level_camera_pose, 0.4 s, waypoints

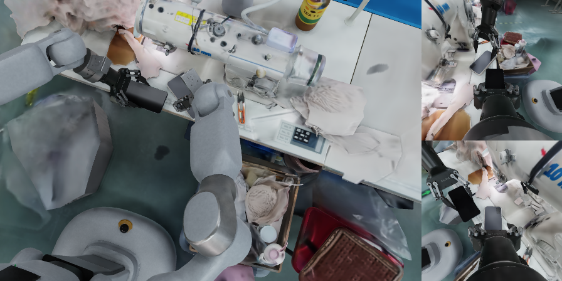R -67 1170 324, -24 91 33, 81 0 59, 92. L -212 1174 316, 57 80 -20, -34 1 -94, 76. Camera 1211, 0 99 15, 100 0 0
R483793331476591533581500559092 L447793329557580480466501406076

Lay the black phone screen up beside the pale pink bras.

R480800334476591533581500558092 L447800329557580481468500405035
